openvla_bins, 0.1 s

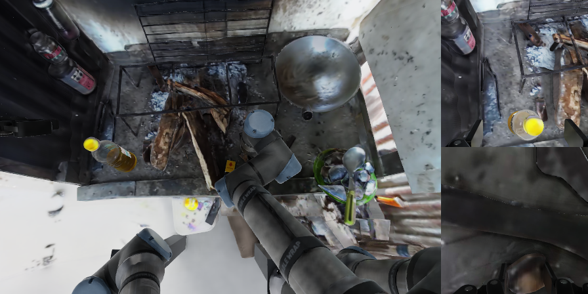R 110 31 818, 3 30 95, 36 88 -29, 42. L -405 -54 452, 7 -19 98, 99 8 -5, 88. Camera 813, -3 -30 -95

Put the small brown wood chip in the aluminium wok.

130 120 112 128 127 124 5 128 128 128 128 128 128 255
